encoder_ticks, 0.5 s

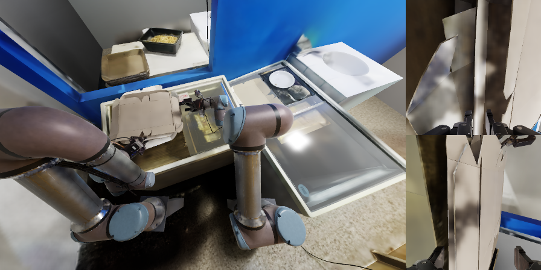R joints 99 -39 89 -179 -20 28, 651 183 118, 8 96 -27, -21 28 94, 88. L joints 97 -58 158 -244 -106 87, 409 412 68, 80 -19 -57, 60 12 79, 20. Camera 99 15 749, 46 2 -89, 2 -100 -1
3175,1610,3059,17,1819,2362,88,3148,1390,3851,-727,842,3043,20

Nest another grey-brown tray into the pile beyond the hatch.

3175,1610,3059,17,1819,2362,88,3144,1398,3824,-700,843,3038,19
